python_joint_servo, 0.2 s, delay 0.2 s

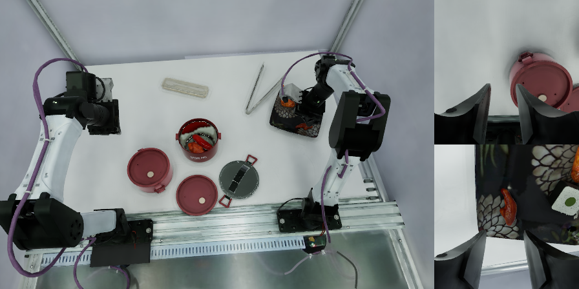R joints -11 111 85 -65 -14 -84, 353 -367 82, 4 22 -97, 96 -29 -2, 50. L joints -2 75 71 -58 0 0, 284 301 200, 48 -1 -88, -2 -100 0, 34. Camera -151 -8 888, 46 -2 -89, -7 -100 -2
right.servo_j([-0.193, 1.930, 1.479, -1.130, -0.237, -1.467])
right.gripper.move(0.050)
left.servo_j([-0.026, 1.301, 1.235, -1.020, -0.003, -0.004])
left.gripper.move(0.034)

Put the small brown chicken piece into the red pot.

right.servo_j([-0.199, 1.936, 1.463, -1.105, -0.261, -1.520])
